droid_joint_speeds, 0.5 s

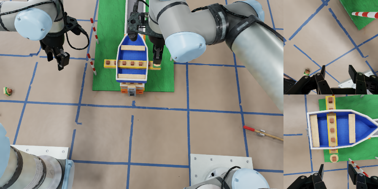R joints 111 -92 103 -107 -93 -66, 425 -85 266, 11 0 -99, 99 -6 11, 59. L joints -90 -92 -109 -84 103 36, 413 302 180, -25 22 -94, -62 -78 -2, 59. Camera -4 -44 900, 39 1 -92, 5 -100 1

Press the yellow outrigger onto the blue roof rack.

[0.10, 0.07, -0.02, -0.07, -0.02, 0.07, 0.32, 0.04, -0.03, -0.06, 0.05, 0.13, 0.15, 0.32]
